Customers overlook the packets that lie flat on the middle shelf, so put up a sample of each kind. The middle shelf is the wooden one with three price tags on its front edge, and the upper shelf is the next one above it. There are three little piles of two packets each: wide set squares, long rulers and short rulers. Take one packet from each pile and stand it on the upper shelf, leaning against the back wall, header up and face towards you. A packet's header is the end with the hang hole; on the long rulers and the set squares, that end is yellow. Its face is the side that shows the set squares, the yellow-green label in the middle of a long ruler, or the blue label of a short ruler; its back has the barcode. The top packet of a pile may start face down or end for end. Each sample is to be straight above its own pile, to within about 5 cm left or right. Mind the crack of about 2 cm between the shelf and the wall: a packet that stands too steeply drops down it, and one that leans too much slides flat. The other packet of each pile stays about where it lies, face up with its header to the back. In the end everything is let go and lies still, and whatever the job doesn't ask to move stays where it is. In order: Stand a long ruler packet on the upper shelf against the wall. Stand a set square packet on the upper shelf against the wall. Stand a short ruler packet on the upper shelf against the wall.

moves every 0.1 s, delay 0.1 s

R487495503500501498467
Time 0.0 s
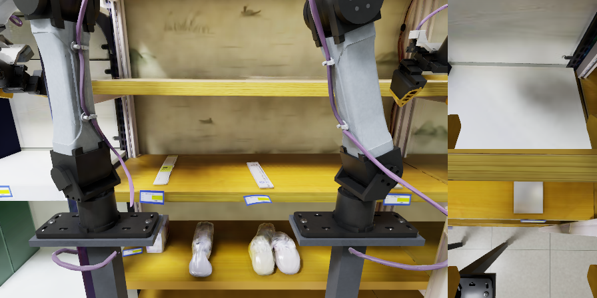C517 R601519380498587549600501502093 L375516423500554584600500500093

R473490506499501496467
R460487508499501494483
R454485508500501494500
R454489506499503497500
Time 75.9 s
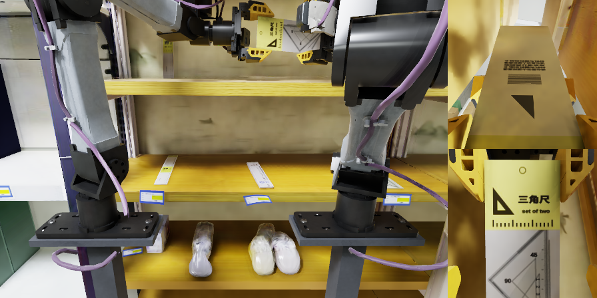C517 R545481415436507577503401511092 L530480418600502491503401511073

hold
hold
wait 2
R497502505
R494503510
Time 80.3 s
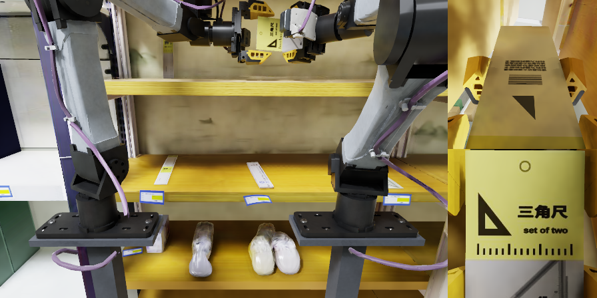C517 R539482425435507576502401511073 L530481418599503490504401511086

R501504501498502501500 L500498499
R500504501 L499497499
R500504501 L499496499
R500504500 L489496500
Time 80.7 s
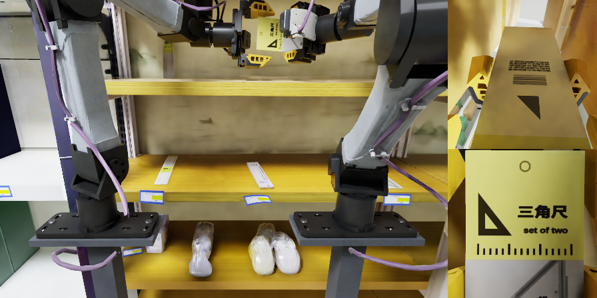C517 R539482425436507576502401511073 L530481418599503490504401513093

R500504500 L479495501
R500504500 L466492501
R500504500 L456488499
R500504499 L460484492504502498500
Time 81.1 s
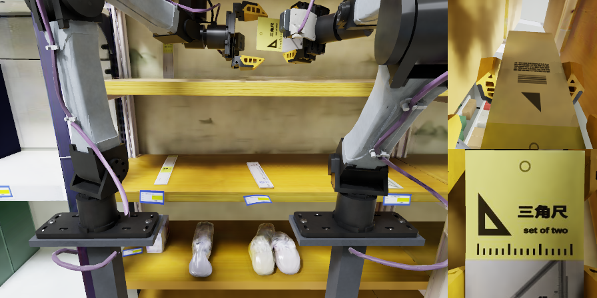C517 R539482425436507577502401511073 L524482421600504491505401515093

R508502506496503504500 L479485485508504496500
R517500513494506507500 L497491482511506496500
R528495521493511512500 L502495486510505496500
R536488525493514515500 L502492489510503496500
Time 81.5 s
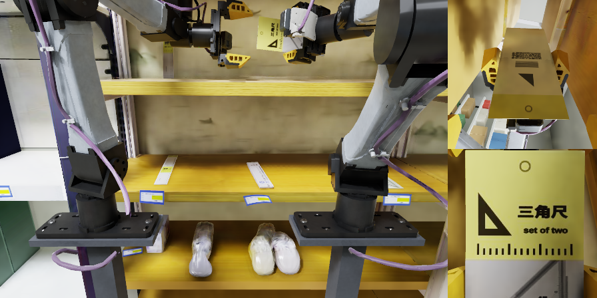C517 R540483426437508578506401515073 L518481421599503490504401515093

R540480525495516517500 L500491492509502497500
R541474524497517518500 L499492493508501497500
R542472522500517517500 L499492493507501497500
R543477524500517517500 L500492493507501497500
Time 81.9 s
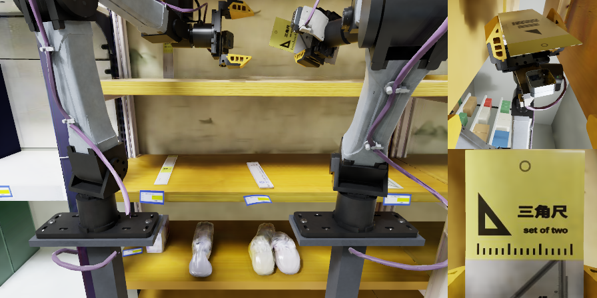C517 R552483435449508586525406524073 L518481420599502489503401513093

R535482519500513513500 L500492493507501498500
R536484518500513512500 L499492493506501498500
R539483518500513512500 L499492493506501498500
R537484517501513510500 L499492493506501498500
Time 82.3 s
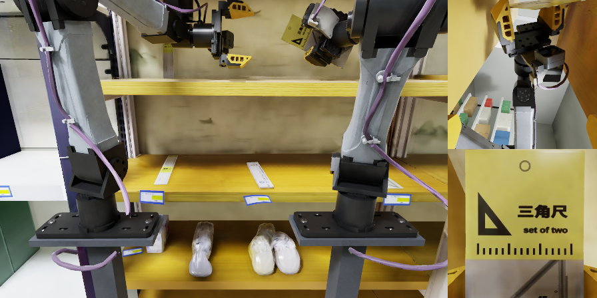C517 R562483441460507591542413525073 L518481420599502488503401512093

R540485517501513512500 L499492494506501498500
R542484517501514514500 L499492493506501498500
R537482513502512511500 L499492494506501498500
R539480514503512513500 L499492494506501498500
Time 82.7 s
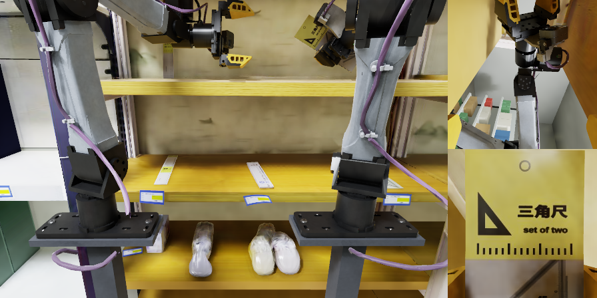C517 R572484446470507595555420524073 L518481420599502488503401512093

R541479514503512515500 L499492494506500498500
R545478519504513519500 L499492494506500498500
R544479521505513521500 L499492494506500498500
R538480523507512522500 L499492494506500498500
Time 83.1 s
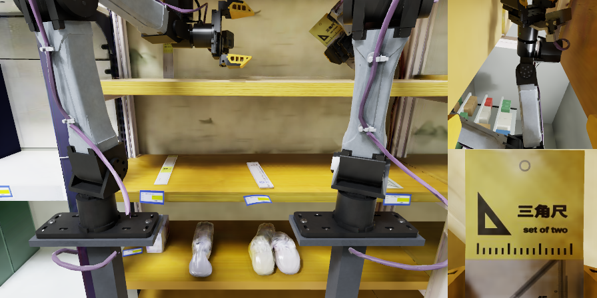C517 R584483452481506598572433518073 L518481420599502488503401512093

R535480524508511523500 L499492495506500498500
R531480521508510523500 L499492495506500498500
R529480518507508524500 L499493495506500498500
R526481512504507523500 L499492495506500498500
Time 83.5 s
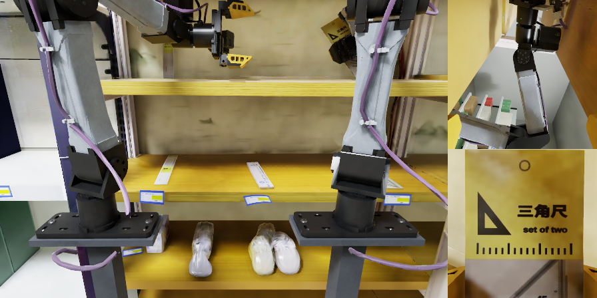C517 R593484460490503599588453510073 L518481420599502488503401512093

R525483508502506523500 L499492495506500498500
R525486503499506523500 L499493495505500498500
R525493500496506524500 L499492495505500498500
R524499500493506524500 L499493495505500498500
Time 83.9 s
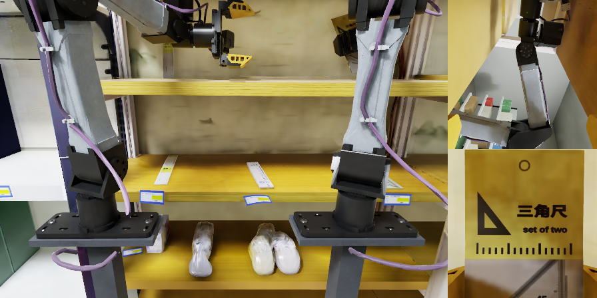C517 R598481462495501600596474505073 L518481420599502488503401511093

R522504500491505523500 L499493495505500498500
R519506505492504519500 L499493495505500498500
R516507509493504516500 L499493495505500498500
R512506513499503511500 L498493496504500498500
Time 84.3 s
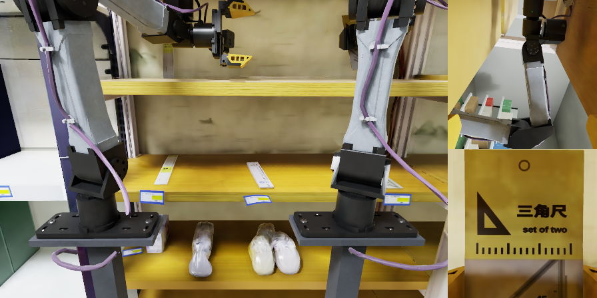C517 R602481463498507600600495503073 L518481420599501488503401511093

R510504516506502506500 L498493496504500499500
R508500517511502502500 L498494496504500499500
R506497519516502500500 L498494496504500499500
R503495514513501499500 L498494496503500499500
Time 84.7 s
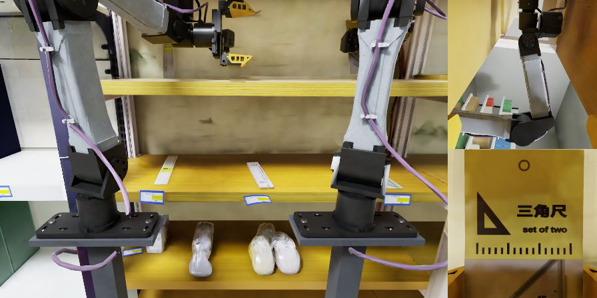C517 R605484467500506600600503500073 L518481420599501488502401510093

R502492513514501498500 L498494495503500499500
R502489511514501497500 L498494495503500499500
R501491511514501497500 L498494496503500499500
R501495509511500497500 L498494496503500499500
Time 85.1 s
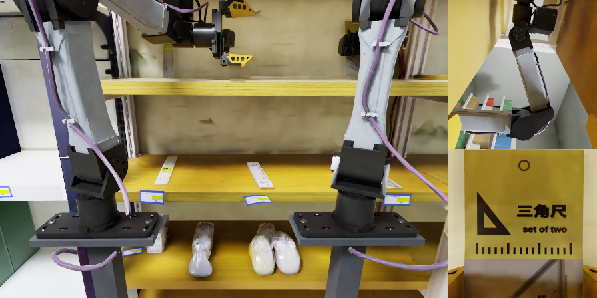C517 R605484471500496600600504500073 L518481420599501488502401510093

R502498506508501498500 L498494496503500499500
R502499503506501498500 L498494496503500499500
R501502503505501498500 L498494496503500499500
R501506503503501498500 L499494496503500499500
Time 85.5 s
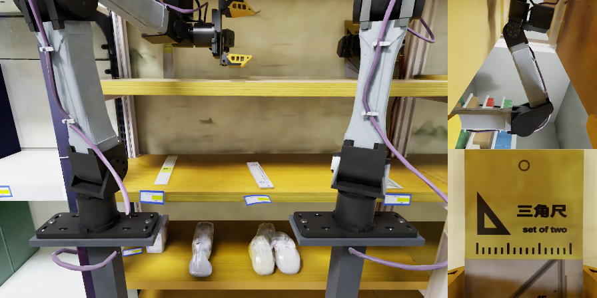C517 R605484473500491600600503500073 L518480420599501488502400509093

R501507503 L499495497
R501505503 L500498498
R502504503
R502504503
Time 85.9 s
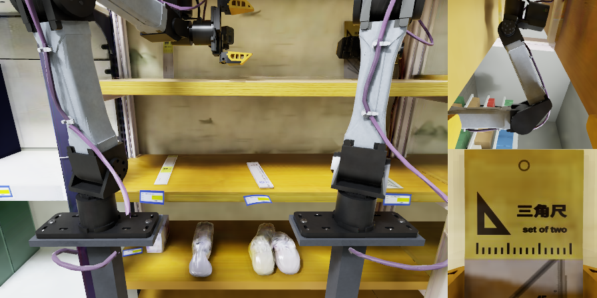C517 R605485473500490599600503500073 L518479419599501488502400508093

R502504502
R502504502
R501504502
R501504502
R502504502
R502504502
R501504502
R502504502
R501504502
R502504502
R502504502
R501504502
R502504502
R502504502
R502504502
R502504502
R502504502
R501504502
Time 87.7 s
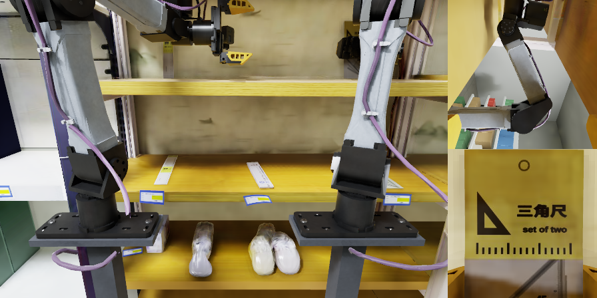C517 R605485473500489599600502500073 L518479418599501487502400507093

R501504502
R501504501
R500505501
R500505501
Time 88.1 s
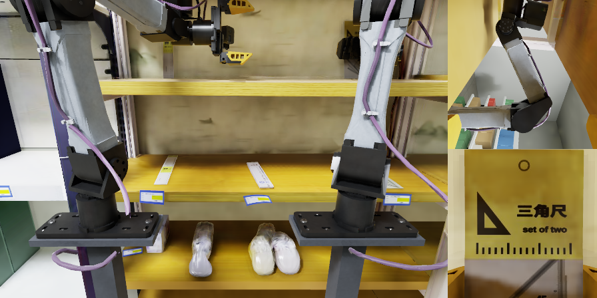C517 R606485473501488599600501499073 L518479418599501487502400507093

R500505501499500500520 L506502489502496501495
R500505501499500500520 L512505477504492503495
R500503499499500500512 L515506466506488505495
R500499496 L514508466507485508495
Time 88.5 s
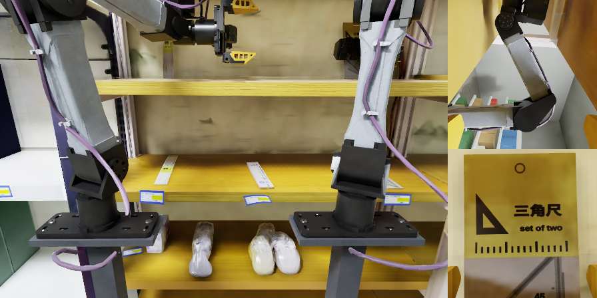C517 R606486473501488599600502499092 L521479412599501488502400503088

R500497494 L511512476505484509495
R499495491 L510521481504482511495
R499492488 L510528482504480513495
R499490488 L507527487502482513495
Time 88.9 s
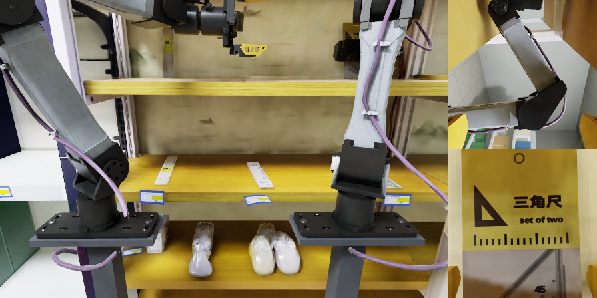C517 R605487473501489599600502499092 L525478397600506497506400493081

R498481475 L504528488505481514495
R497475462 L503531489507479515495
R498476457 L502541486509478517495
R498480461 L501544487510477519495
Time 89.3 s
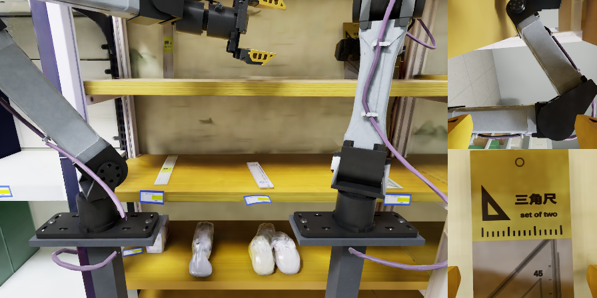C517 R606485468503488599600502498092 L528484386598516509517402487074

R495491465500497500500 L499548497512476519495
R493500466498496501500 L498549502513475520495
R494499471498496501500 L495540509510478516495
R494494474499496500500 L495538510510479515495
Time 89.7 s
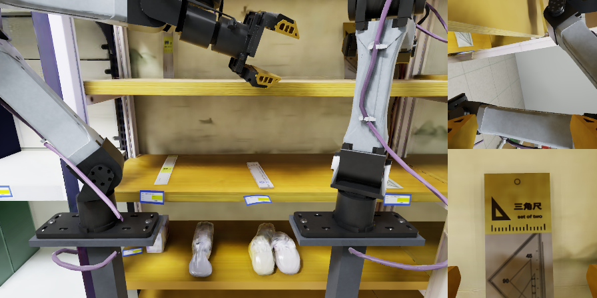C517 R606483458503487599600501497092 L530497376593529523534408480066

R495494476499496500500 L496541510510480515495
R496498477498497500500 L498542508510483515500
R496498483498497500500 L499546507509484515500
R495497489498497500500 L498545509510483514500
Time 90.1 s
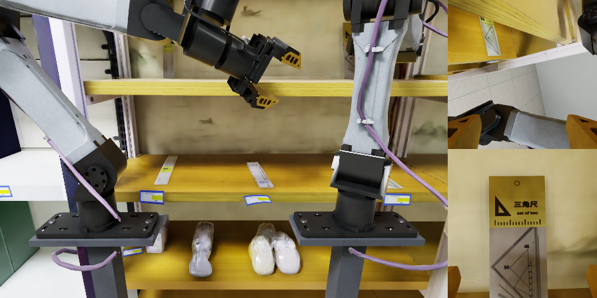C517 R606483452503487599600500497092 L530509374584538538548416477061

R495497492499497501500 L498543507510484512500
R496497492 L498543510510483511500
R496497492 L496542514509483510500
R496496492 L495542515509483509500
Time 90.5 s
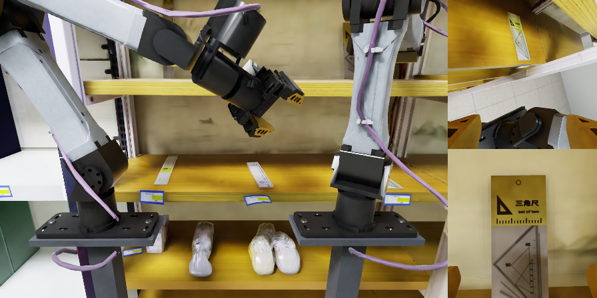C517 R606483452502487599600501498092 L530524373574546549563427474061

R496495492 L493542518509483508500
R496495492 L491541521509484508500
R496495492 L490539524509484508500
R496495492 L492524520507487504500
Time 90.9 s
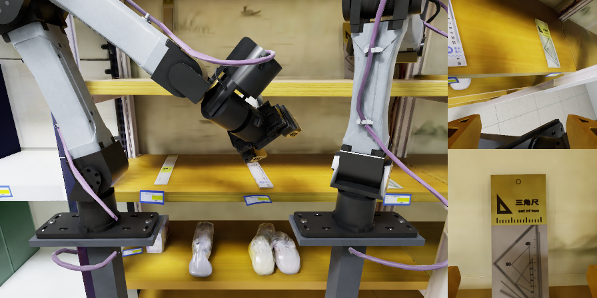C517 R606483452502488599600501498092 L528539376562550560574438475061

R496495492 L491522524507488504500
R496495492 L489524530507487505500
R497496493 L485532536508486509500
R498499496 L487526528507489508500
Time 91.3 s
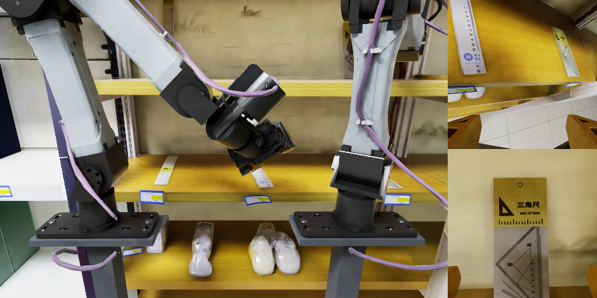C517 R605482450501487599600501499092 L526547381554550568579443479061

R499502499 L488521530507489509500
R500503500 L489518535507489509500
R501503500 L486524543508487512500
R501502500 L489522546508486515500
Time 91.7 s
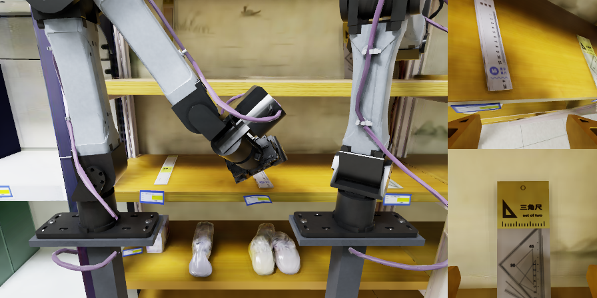C517 R605481450500487599600501500092 L523555390543552574586451484061

R501502500 L494519547509485516500
R501502500 L500510541509487513500
L507504542510487513500
R501502500 L507503542510486514500
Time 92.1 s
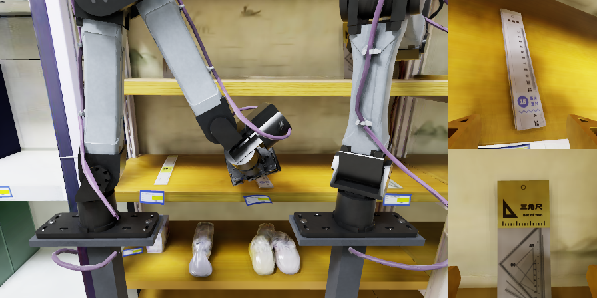C517 R605482450500487599600501500092 L521562402527553581593464492061

L506503537509487514500
L501506532508488515500
L496508527507489516500
L496510526506489516500
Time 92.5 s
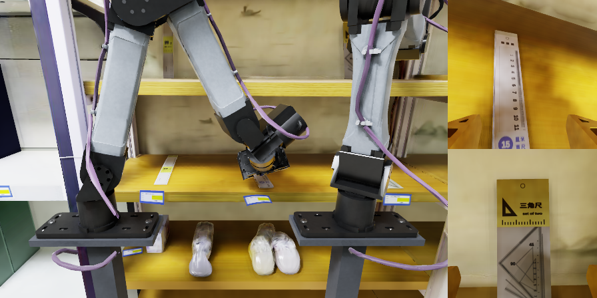C517 R605482450500488599600501500092 L527562411518549586595469497061

L494510524505490515500
L492508517504492513500
L490509514502493512500
L490510513502494511500
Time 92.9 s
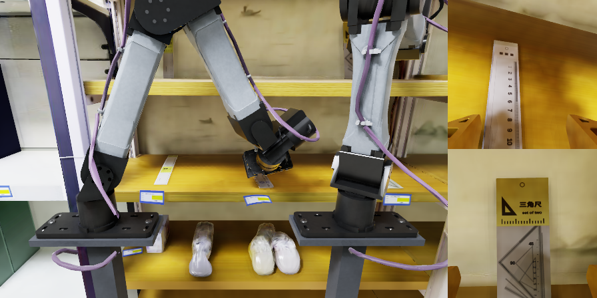C517 R605482450500488599600501500092 L529563416509546588597477502061

L491511515501494511500
L491512515501494511500
L492512515501494510500
L493511514501495510500
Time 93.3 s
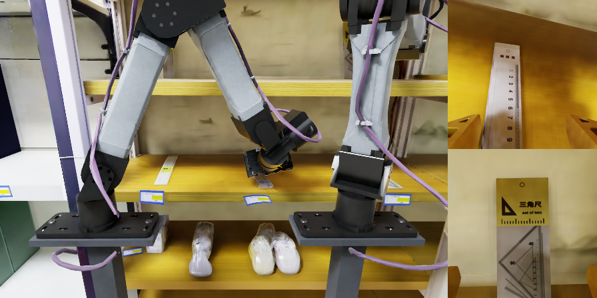C517 R605482450500488599600501500092 L529564419507547588598479504061

L491510511501495510500
L490509509501496509500
L490508507501496508500
L490508507501496508500
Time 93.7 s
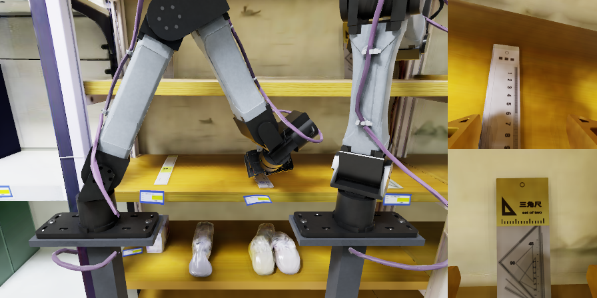C517 R605482450500488599600501500092 L530565420505547588598481504061

L490508507501495507500
L490509507501495507500
L490508507501495507500
L491508507501495507500
L491508507501495507500
L491508507501495507500
L490508506501495507500
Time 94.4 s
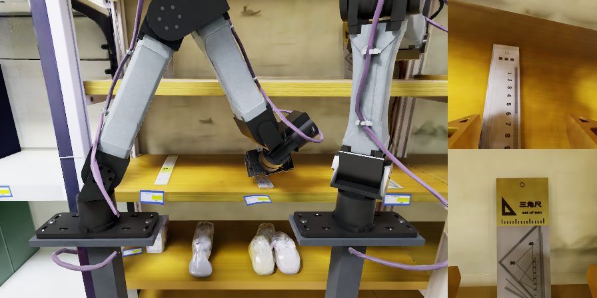C517 R605482450500488599600501500092 L530565420505547588598482504061

L490509506501495507500
L490508507501495507500
L491508507501496507500
L491508507501496507500
L491508507501495506500
L491508507501495506500
L491508507501495506500
L491508507501495506500
L491508507501496507500
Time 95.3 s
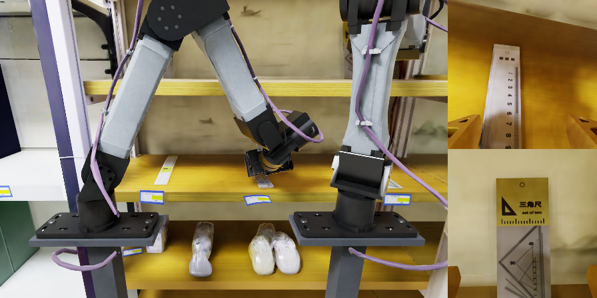C517 R605482450500488599600501500092 L530565420504547588598483504061

L491507505501496506500
L492505504501496505500
L492504504501497505500
L493504504501497504500
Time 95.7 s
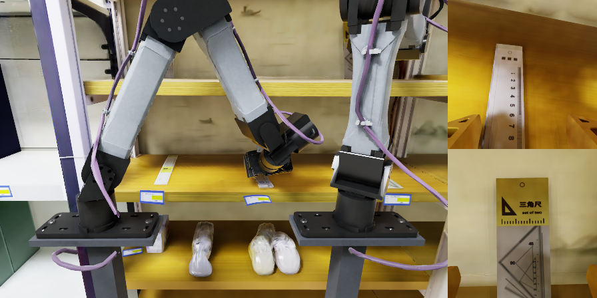C517 R605482450500488599600501500092 L529566421503548588599484505061

L493504504502497504500
L492505505501497507500
L490506506501498510500
L490509506501498510500
L490511505501498510500
L490512504501498509500
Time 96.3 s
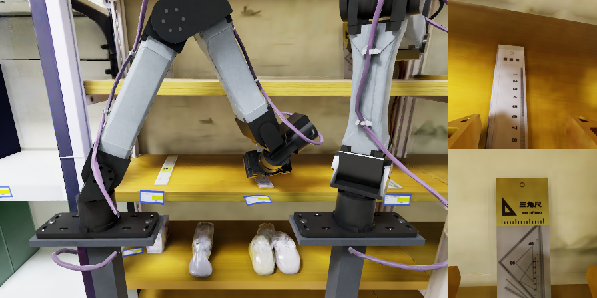C517 R605482450500488599600501500092 L529566421502548588599487505061

L491511504501498508500
L491510504501498507500
L491511504501498507500
L491512503501497507500
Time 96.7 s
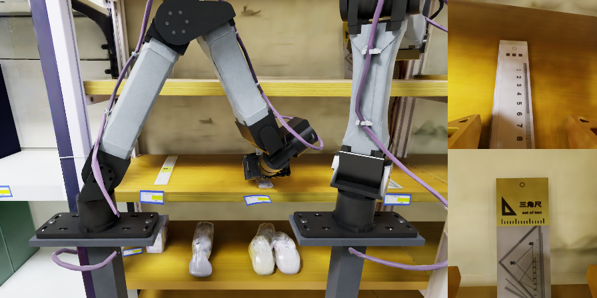C517 R605482450500488599600501500092 L528569421501548588599491504061

L491513503500497507500
L491512503501497506500
L491511503501497506500
L491511503501497506500
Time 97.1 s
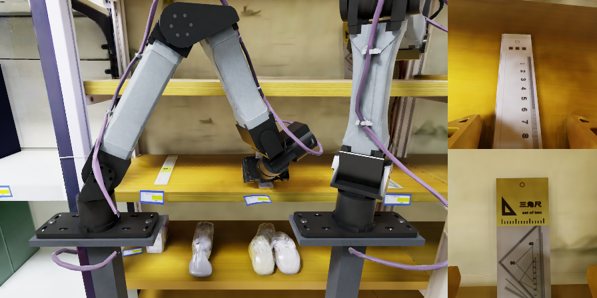C517 R605482450500488599600501500092 L527571421499549587600494504061

L491511503501497506500
L491511503501497506500
L500500500500500500500
hold
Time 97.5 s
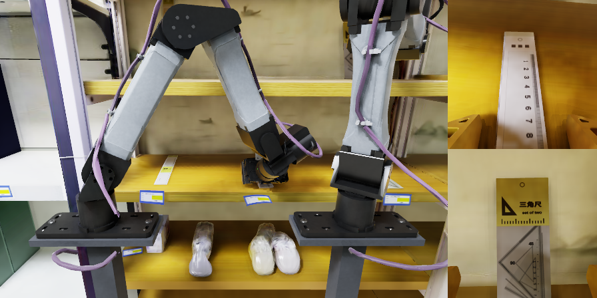C517 R605482450500488599600501500092 L526572421498549587600496505061

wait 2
L499503500500499499500
L498506499499498498500
L498507499
L497507499
L498507499
L498507499499498499495
L498507499499498499495
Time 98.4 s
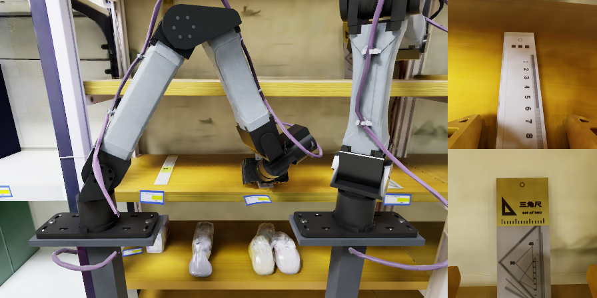C517 R605482450500488599600501500092 L526572421498548587600495505060

L498508499499498499493
L498508499499499500493
L497508499499499500493
L497508499499499500493
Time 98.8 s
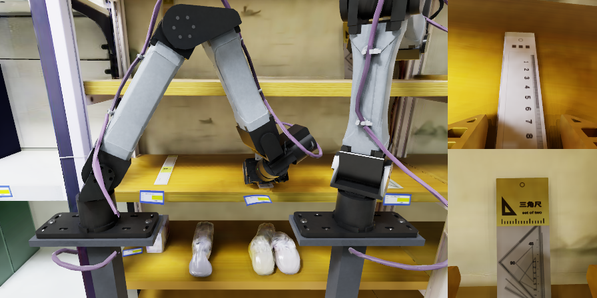C517 R605482450500488599600501500092 L526572421498548587600494506050

L498508499499499500493
L497508499499499500493
L497508499499499500493
L498508499499499500493
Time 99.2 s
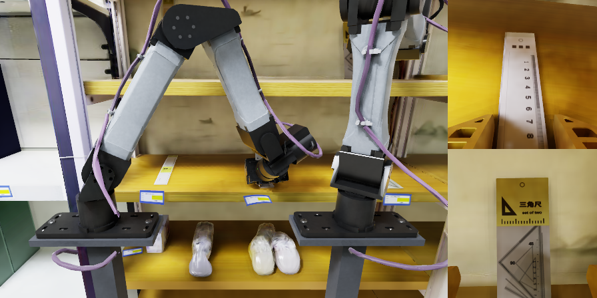C517 R605482450500488599600501500092 L527572421498548588600494506040

L497508499499499500493
L497508499499499500493
L497508499499499500493
L497508499499499500495
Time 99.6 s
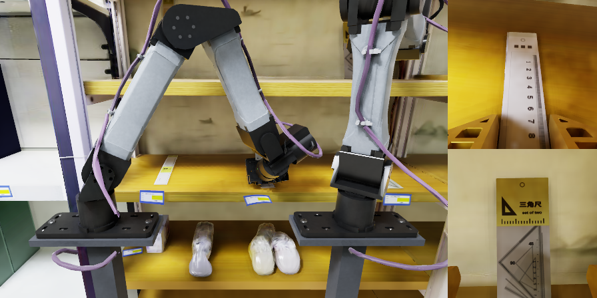C517 R605482450500488599600501500092 L527572421498548588600494506034

L497508499499499500495
L497508499499499501506
L497508499
L497508499
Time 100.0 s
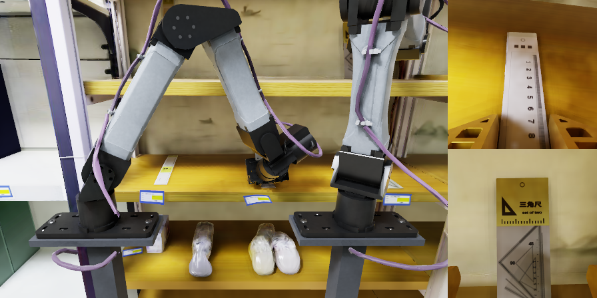C517 R605482450500488599600501500092 L527572421498548588600493506034

L497508499
L497508499
L497507498
L497507498498500502500
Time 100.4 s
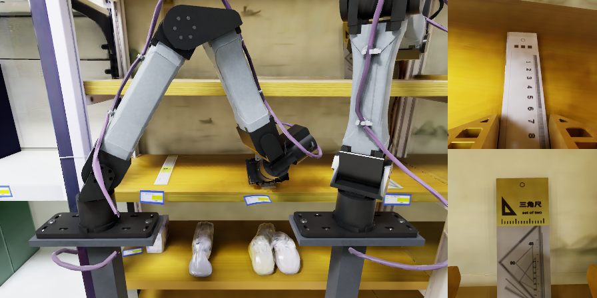C517 R605482450500488599600501500092 L527572422498547588599492507034

L497507498498500502500
L497507498498500503500
L497507498498501503500
L497507498498501503500
L497507498497501503500
L497507498497501503500
L497507498498501503500
L497507498497501503500
L497507498497501503500
L497507498497501503500
L497507498498501503500
L497507498498501503500
L497507498498501503500
L497507498498501503500
L497507498498501503500
L498497498500501502500
L498487498503500502500
L499478498506500501500
L499468499509500501500
L503465499510507500500
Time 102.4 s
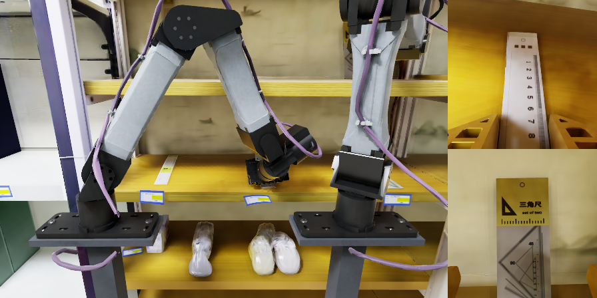C517 R605482450500488599600501500092 L527572422498547588599492507034

L510461499512515499500
L513461501511513497500
L518462503509510494500
L518464504508505492500
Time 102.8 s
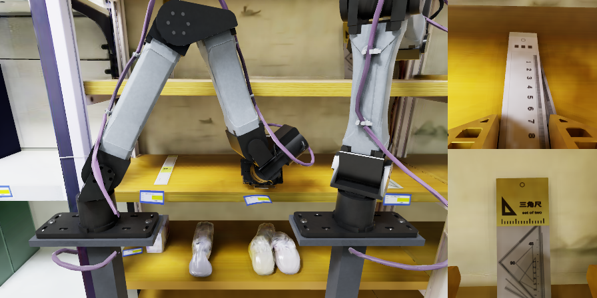C517 R605482450500488599600501500092 L524571420503544590600498498034

L513467503506503492500
L510470502505502493500
L508472501505501494500
L507472501505501494500
